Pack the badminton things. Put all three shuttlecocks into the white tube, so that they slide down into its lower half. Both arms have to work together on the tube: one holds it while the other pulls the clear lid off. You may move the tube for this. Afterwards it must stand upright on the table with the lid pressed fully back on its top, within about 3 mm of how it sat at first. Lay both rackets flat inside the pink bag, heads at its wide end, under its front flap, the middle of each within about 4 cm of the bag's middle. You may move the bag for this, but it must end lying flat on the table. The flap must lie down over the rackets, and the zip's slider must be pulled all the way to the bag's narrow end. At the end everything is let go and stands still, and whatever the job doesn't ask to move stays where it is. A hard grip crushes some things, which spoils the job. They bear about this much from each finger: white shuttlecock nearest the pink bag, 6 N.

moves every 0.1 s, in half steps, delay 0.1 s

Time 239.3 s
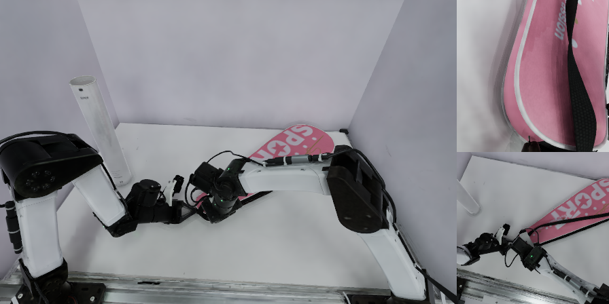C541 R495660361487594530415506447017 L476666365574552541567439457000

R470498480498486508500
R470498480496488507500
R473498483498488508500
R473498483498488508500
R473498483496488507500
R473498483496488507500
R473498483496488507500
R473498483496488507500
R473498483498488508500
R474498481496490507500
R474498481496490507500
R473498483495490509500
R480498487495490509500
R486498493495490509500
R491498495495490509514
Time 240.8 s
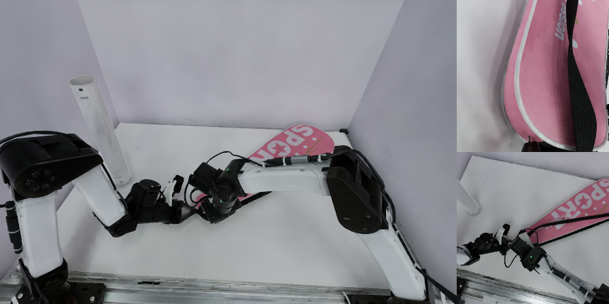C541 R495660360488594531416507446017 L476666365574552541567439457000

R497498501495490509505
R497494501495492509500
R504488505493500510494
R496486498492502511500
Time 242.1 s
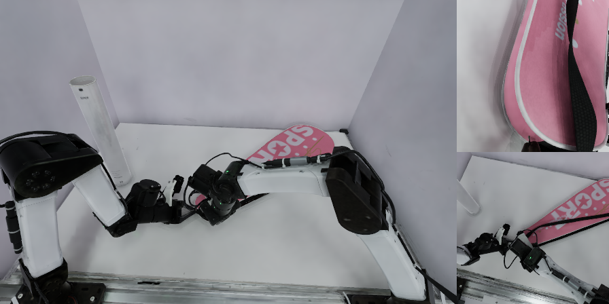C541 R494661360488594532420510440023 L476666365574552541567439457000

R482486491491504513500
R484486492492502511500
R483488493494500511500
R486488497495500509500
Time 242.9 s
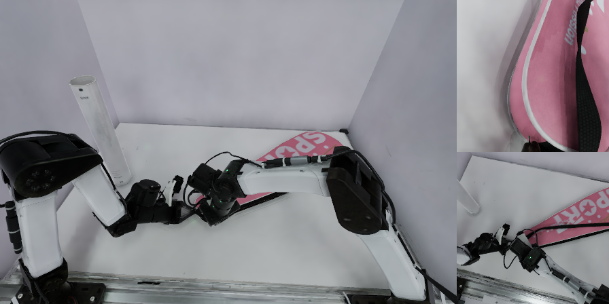C541 R493660358485595527418504442023 L476666365574553541567439458000

R494490508 L503496499
R494490508 L502496501
R494490508 L502496501
R496490507 L502496501
R496492507 L502496501
R496492507 L502496501
R496492507 L502496501
R496492507 L502496501
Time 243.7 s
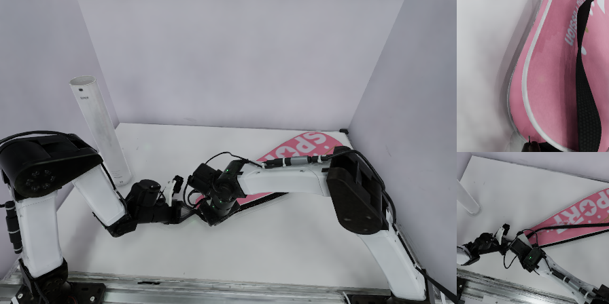C541 R493660358484595527419503442023 L476666365574553541567439458000

R496492507 L502496501
R496492507
R496492507
R496492507 L503496499
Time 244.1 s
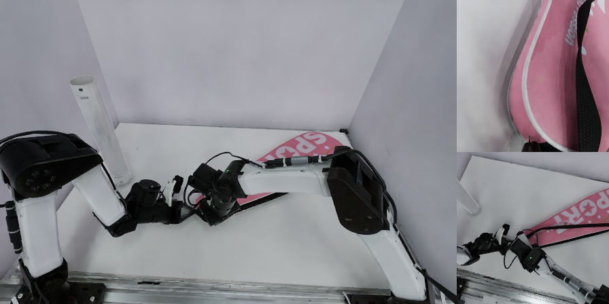C541 R493660358484595528419503442023 L476666365574553541567439458000

R497492505 L503496499
R497492505 L503496499
R497494505 L503496499
R500494504 L503496499
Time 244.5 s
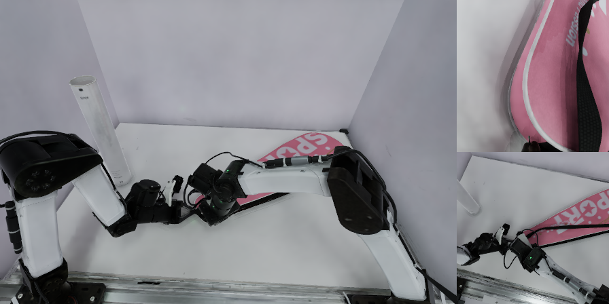C541 R492660358483595528419503442023 L475666365574553542567439458000

R500494504 L504496497
R500496504 L504496497
R501496503 L504496497
R503498504 L504496497
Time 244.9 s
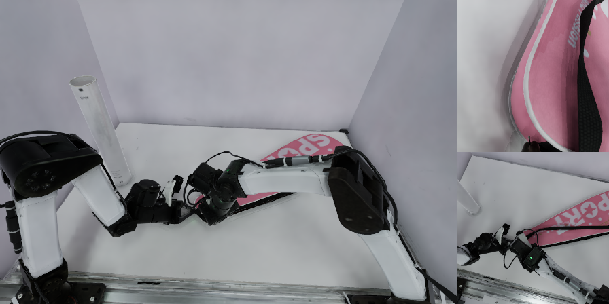C541 R492660358482594528419502441023 L475666365574553542568439458000

R504500502 L504496497
R505500503 L504496497
R506500501 L503496499
R506500501 L503498499
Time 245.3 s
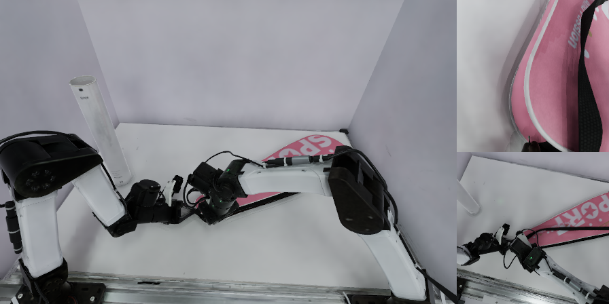C541 R491659358482594529419502441022 L475666365574553542568439458000

R506500501 L503496499
R506500501 L503496499
R504500502500502496506 L504498497
R502500501500502496506 L503498499
R501500503500502496512 L503498499
R505506498498502495508
R532498487497502485505 L494504503
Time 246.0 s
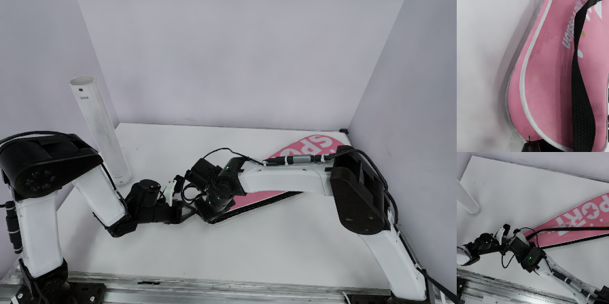C541 R484654359472591530420495440035 L478664364577550540564438455000

R560492480493506476500 L487512507497494505500
R578474476494506472500 L468500497496494507500
R592460472493506471500 L449486484496494507500
R631458470495506470500 L434456483505496516514
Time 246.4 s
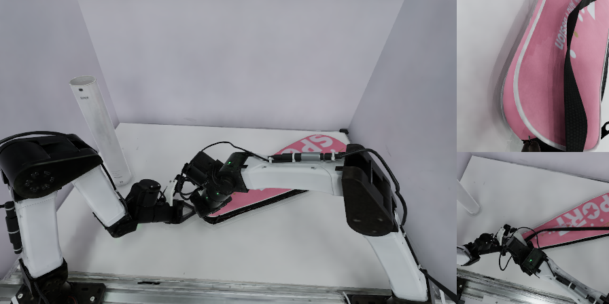C541 R483644357467589531421492439035 L477662364577549540563438454000

R671468473498508470500 L423438487510500528510
R705486475499508468508 L428424500519504546525
R713492486503508470508 L429428505521506563515
R708494500503508472510 L432436514522506577528
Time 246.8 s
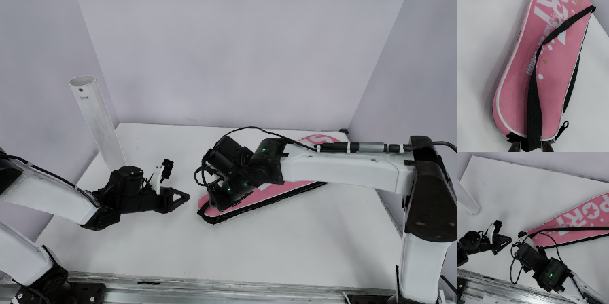C541 R501627351463586534422491438042 L471639365576544547564449443025

R704500504505506473505 L429444519522504586518
R700504499503506472507 L421456517520502590528
R696506493502504471505 L416456517521502593517
R694508489500502470507 L429490505511500574511
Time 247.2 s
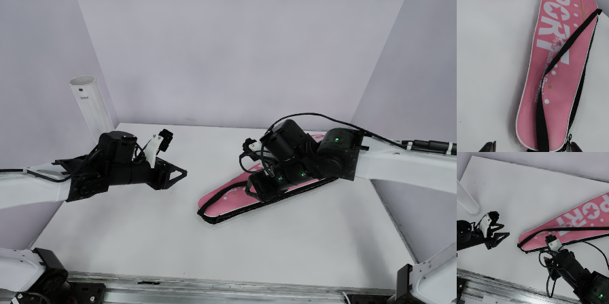C541 R521615352458580543422492438049 L467621370567551554571477434054

R695516483496502469505 L441522496502498556500
R695524479491502466507 L454552489492496541500
R691530472486500466505 L462554491489496530500
R641558473479500462500 L470542497491494522500
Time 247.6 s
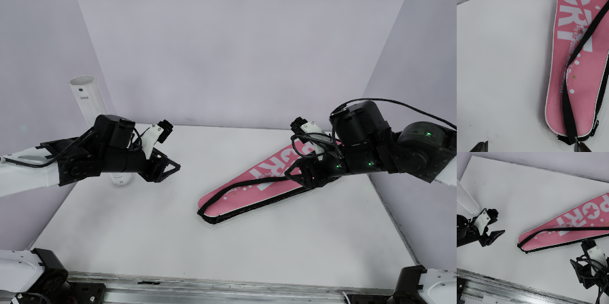C541 R545599354454570554421495439057 L462616371557559557574495432059

R593588470471498460500 L475534500493494517500
R547612471462496460500 L482528500495496513500
R533616477462498462500 L488520501495498509500
R534614482461504463500 L493514501494498506500
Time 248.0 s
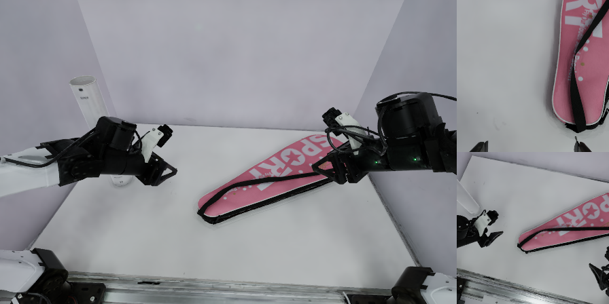C541 R555594352454567557422499437059 L459620370551564557574499433059

R536608483464506465500 L497510501
R537592481469506470500
R533562481476506476500 L501494503
R528536485484504483500 L503490504
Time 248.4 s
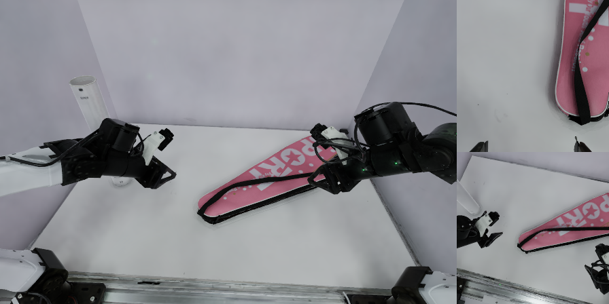C541 R556606351461579548422500437059 L459622370549567555575500433059

R521520491490504488500 L503490504
R516510495495504493500 L503490504
R508502498 L503492504
R504498500 L501494503
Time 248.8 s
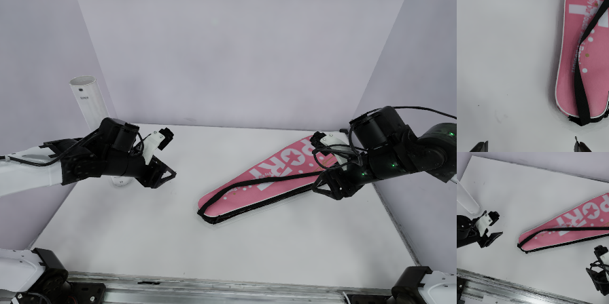C541 R559609350465582545422501438059 L459622370550567555575500433059

R501496503 L502496501
R498494504
R496494503
R496494503
R496494503
R496494503
R496494503
R496494503
R496494503
R496494503
R496494503
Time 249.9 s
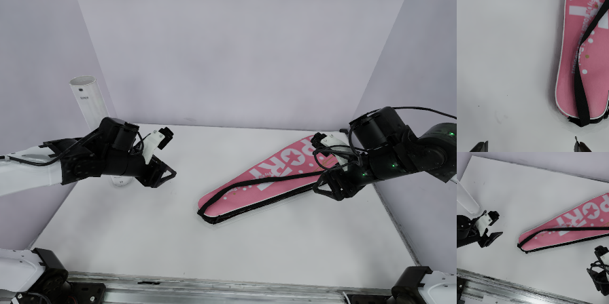C541 R560609350466583545421501438059 L459621370550567556575499434059

R496494503
R496494503
R496496503
R497496501
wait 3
